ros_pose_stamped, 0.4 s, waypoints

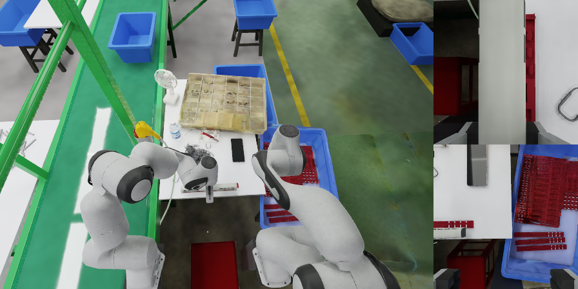R 326 -305 297, -2 0 -100, -1 -100 0, 78. L 323 -12 58, -6 2 -100, 100 1 -5, 31. Camera -92 -24 1217, 51 -3 -86, -5 -100 1
right_pose: {position: {x: 0.3256, y: -0.3046, z: 0.2972}, orientation: {x: 1.000, y: -0.004, z: -0.008, w: 0.002}}
right_gripper: {position: 0.0779}
left_pose: {position: {x: 0.3226, y: -0.0121, z: 0.0580}, orientation: {x: -0.704, y: -0.710, z: 0.012, w: 0.027}}
left_gripper: {position: 0.0315}

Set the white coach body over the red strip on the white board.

right_gripper: {position: 0.0780}
left_pose: {position: {x: 0.3432, y: -0.0285, z: 0.0441}, orientation: {x: -0.703, y: -0.708, z: 0.048, w: 0.050}}
left_gripper: {position: 0.0217}
